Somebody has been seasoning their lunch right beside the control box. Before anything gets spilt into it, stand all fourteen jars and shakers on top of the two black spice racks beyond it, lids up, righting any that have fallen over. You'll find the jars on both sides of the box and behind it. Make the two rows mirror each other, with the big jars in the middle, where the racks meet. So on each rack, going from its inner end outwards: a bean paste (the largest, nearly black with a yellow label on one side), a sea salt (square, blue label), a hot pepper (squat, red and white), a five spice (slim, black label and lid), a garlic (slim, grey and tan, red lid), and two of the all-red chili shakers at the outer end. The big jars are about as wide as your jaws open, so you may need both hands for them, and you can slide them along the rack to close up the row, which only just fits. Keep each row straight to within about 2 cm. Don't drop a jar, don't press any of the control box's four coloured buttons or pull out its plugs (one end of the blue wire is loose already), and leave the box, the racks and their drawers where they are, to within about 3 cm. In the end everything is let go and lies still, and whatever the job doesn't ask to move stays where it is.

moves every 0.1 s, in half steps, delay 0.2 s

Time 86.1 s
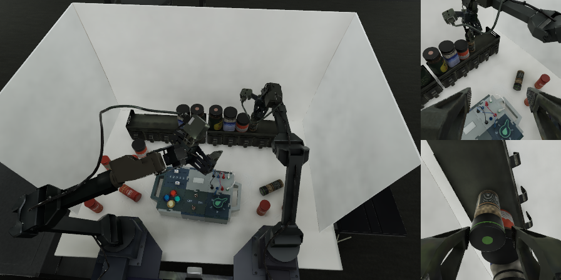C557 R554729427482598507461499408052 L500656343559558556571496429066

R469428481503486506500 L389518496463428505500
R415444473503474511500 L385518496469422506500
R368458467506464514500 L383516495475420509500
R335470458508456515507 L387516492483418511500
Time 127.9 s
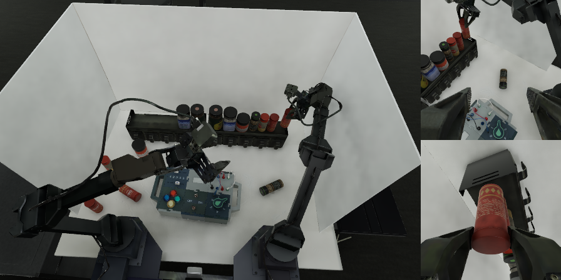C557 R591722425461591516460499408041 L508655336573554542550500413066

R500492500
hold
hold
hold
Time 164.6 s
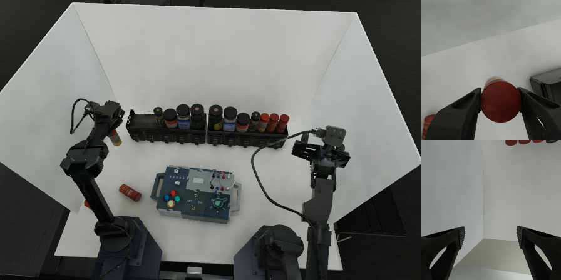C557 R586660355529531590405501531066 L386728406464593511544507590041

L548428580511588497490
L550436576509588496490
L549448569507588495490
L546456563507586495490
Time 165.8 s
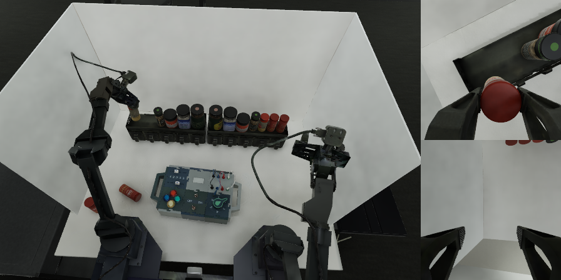C557 R586660355529531590405501531066 L411716434521594528582498443041

L548488516513576493490
L545496513512566495490
L540500510510546494490
L533502506507532495490
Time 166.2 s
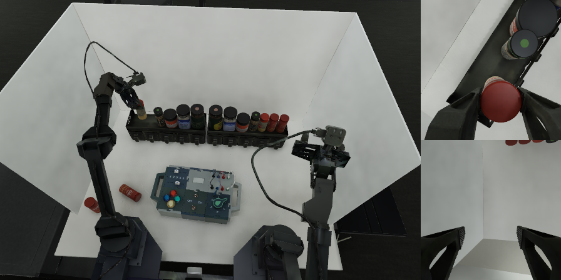C557 R586660355529531590405501531066 L417719436536592515545497411041

L526490507509516496490
L517478507509508496490
L512470507508504497490
L512472507508502497490
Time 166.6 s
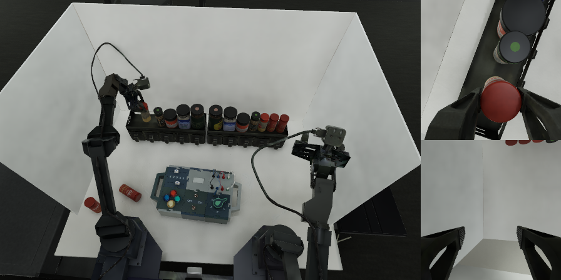C557 R586660355529531590405501531066 L421723436539592509529497404041

L512470507508502497490
L512470507508502497490
L511468506508502497490
L506474506507502499490
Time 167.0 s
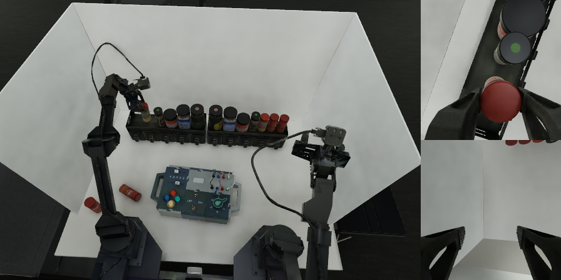C557 R586660355529531590405501531066 L421723436540591509528497404041

L504478502
L502480501
L500486500
L498496499
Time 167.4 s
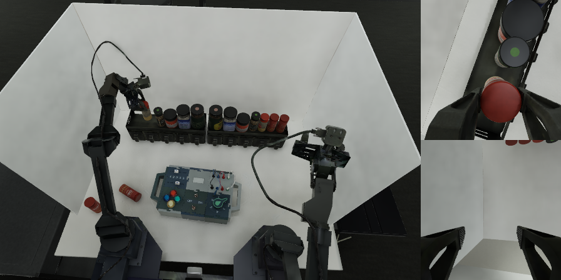C557 R586660355529531590405501531066 L422721437540591511527499404041

hold
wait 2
L510520498
L519536499
L519556499
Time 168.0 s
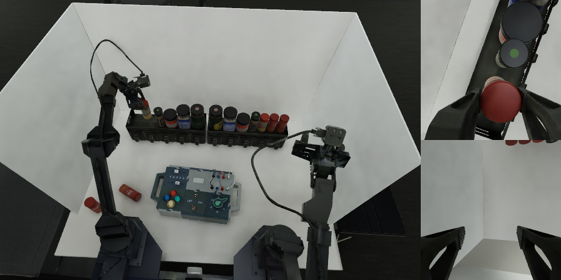C557 R586660355529531590405501531066 L422720437540591512527500404041

L515568497
L511558497
L515548497
L509530496
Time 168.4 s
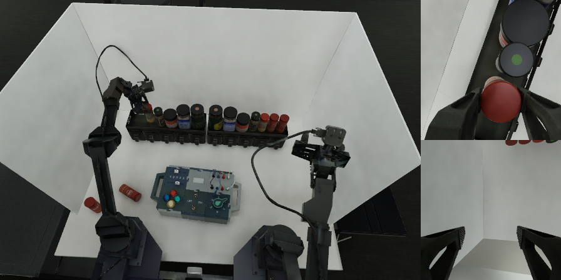C557 R586660355529531590405501531066 L425728437540591512527501404041

L506520497
L503514495
L500514496
L500514496
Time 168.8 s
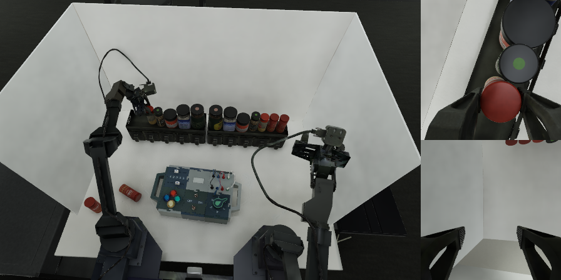C557 R586660355529531590405501531066 L427731437540591513527501404041

L500512496
L500512496496500498514
L499510497498500499512
L499508497498500499511
L498510499
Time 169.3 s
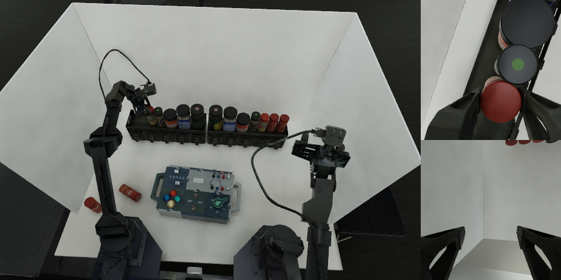C557 R586660355529531590405501531066 L427731437541591512527501404046

L498508499
L498506499
L496506500
L492486498
L488470496
L479444493499496502500
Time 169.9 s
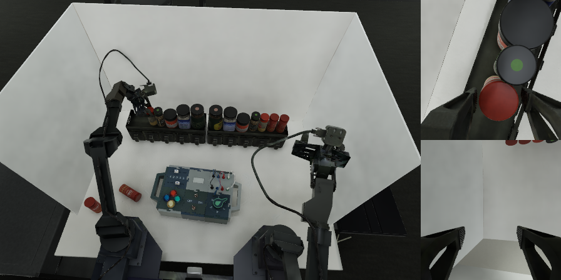C557 R586660355529531590405501531066 L427732437541590512527500404052

L468418492498492504500
L466420480491478509500
L470434466484466514500
L481460449477450522500
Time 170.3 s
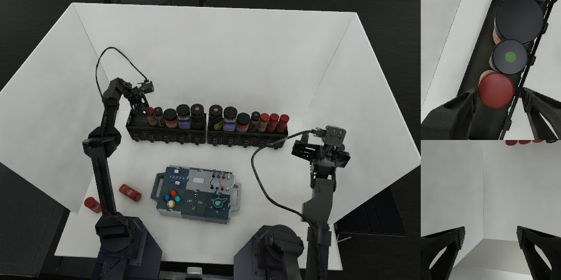C557 R586660355529531590405501531066 L424726434540591508529495405052

L490486434470440527500
L498502427470434532505
L503510422472434535505
L500516419478432538506
